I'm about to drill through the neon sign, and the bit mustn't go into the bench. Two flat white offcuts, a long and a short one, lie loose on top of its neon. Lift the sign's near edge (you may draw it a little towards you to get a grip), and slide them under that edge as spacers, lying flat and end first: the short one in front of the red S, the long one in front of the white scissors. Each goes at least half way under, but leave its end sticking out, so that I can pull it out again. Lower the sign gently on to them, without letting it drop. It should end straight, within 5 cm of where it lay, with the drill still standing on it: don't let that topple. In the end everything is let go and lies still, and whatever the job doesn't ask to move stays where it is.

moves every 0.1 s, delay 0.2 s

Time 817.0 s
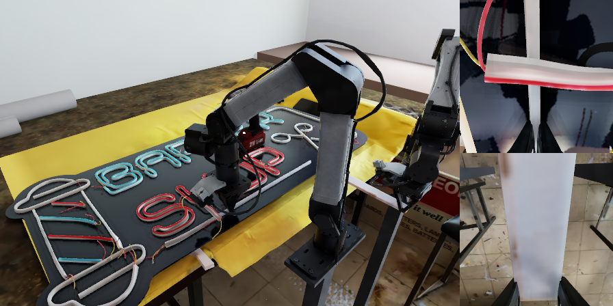C531 R621639405498600499577503564030 L504636395505600499435504576006

L498494501
L498494500
L498494500
R495500507 L498492500
R491500514 L498491501499501501494
R481500527 L498491501
R474500536 L498492500
R469500544501498499490 L498493500
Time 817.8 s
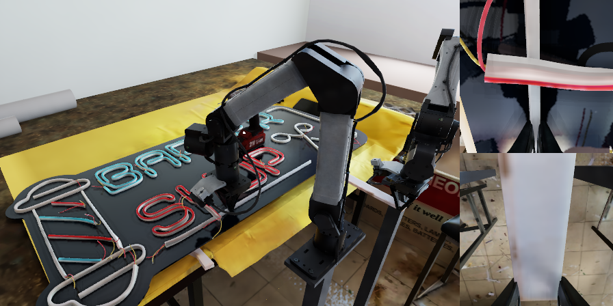C531 R619639408497600498578503562030 L504636395505600498435504576006

R468500547501497499490 L498493500
R475500550501494498490 L498493500
R482500552501490498490 L498493500
R492500553501484498490 L498493500
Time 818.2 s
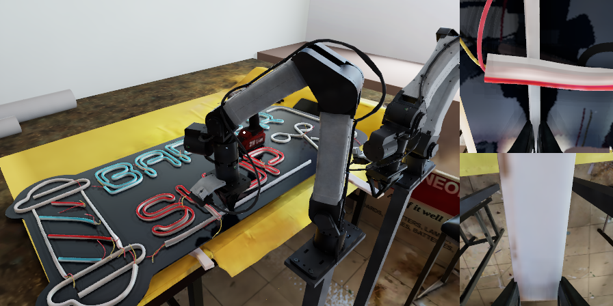C531 R607639422497600498584504555030 L504636395505600498435504576006

R499500554500481499490 L498493500
R502500554500480499490 L498493500
R502499554500480500490 L498493500
R500500547500483500490 L498493500
